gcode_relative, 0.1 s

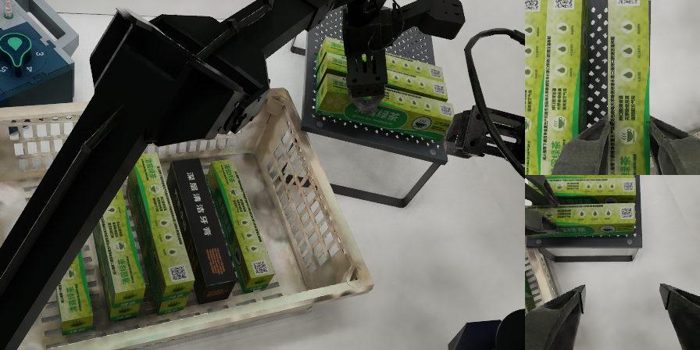R 223 -247 267, 59 -16 -79, -26 -96 0, 69. L 367 -180 187, -10 -43 -90, -97 24 0, 26. Camera -118 201 713, 54 -31 -78, -18 -95 26

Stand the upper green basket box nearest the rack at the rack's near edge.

T2 G91 G1 X0.0 Y-0.3 Z-1.5 A0.0 B0.0 C0.0 S0.0
